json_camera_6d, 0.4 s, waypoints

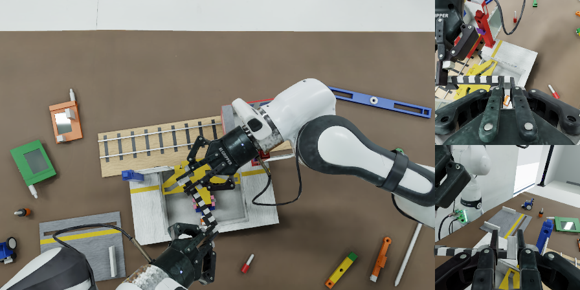R -67 80 640, -82 56 8, -56 -83 3, 24. L -14 185 631, 49 -27 83, 55 84 -5, 11. Camera 873, 1 -15 -99
{"right": {"position": [-0.067, 0.080, 0.640], "rotation": [-0.085, 0.019, -0.996, -0.562, -0.827, 0.032], "gripper": 0.024}, "left": {"position": [-0.014, 0.185, 0.631], "rotation": [0.677, -0.479, -0.558, 0.547, 0.835, -0.053], "gripper": 0.011}}

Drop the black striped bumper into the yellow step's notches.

{"right": {"position": [-0.069, 0.076, 0.640], "rotation": [-0.082, 0.024, -0.996, -0.556, -0.831, 0.026], "gripper": 0.023}, "left": {"position": [-0.015, 0.186, 0.633], "rotation": [0.683, -0.482, -0.549, 0.548, 0.835, -0.051], "gripper": 0.000}}
